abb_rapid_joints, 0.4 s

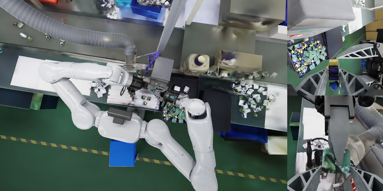R joints 143 -37 -132 -136 86 2 59, 237 -143 462, 24 84 -49, 97 -18 17, 37. L joints -18 -42 -5 -130 164 12 38, 237 -123 461, -1 -84 -54, -13 -54 83, 16. Camera 124 -97 1142, 10 2 -100, 23 -97 0
T_ROB_R: MoveAbsJ [142.9,-36.7,-132.0,-136.4,85.6,2.4,59.1], vmax, fine, tool0;
T_ROB_R: g_MoveTo 36.8;
T_ROB_L: MoveAbsJ [-18.3,-42.4,-5.0,-129.5,163.7,11.6,37.9], vmax, fine, tool0;
T_ROB_L: g_MoveTo 15.8;

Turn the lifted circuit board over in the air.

T_ROB_R: MoveAbsJ [143.0,-36.9,-132.0,-136.6,85.8,2.4,59.0], vmax, fine, tool0;
T_ROB_R: g_MoveTo 50.0;
T_ROB_L: MoveAbsJ [-18.3,-42.3,-5.0,-129.6,163.9,11.7,37.8], vmax, fine, tool0;
T_ROB_L: g_MoveTo 2.8;
